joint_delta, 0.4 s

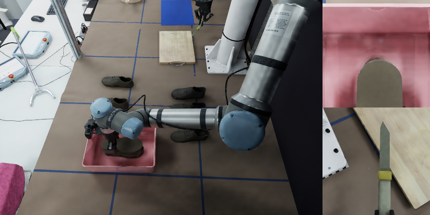R joints -1 -101 130 -62 81 28, 153 -252 100, 12 23 -97, 88 -47 0, 17. L joints -71 -107 -68 -114 -133 -28, 616 680 83, 0 0 -100, 2 -100 0, 63. Camera 382 1123 1031, 2 -57 -82, -100 -3 -1

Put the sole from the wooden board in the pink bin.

R500500500500500500483 L516491541455506480460
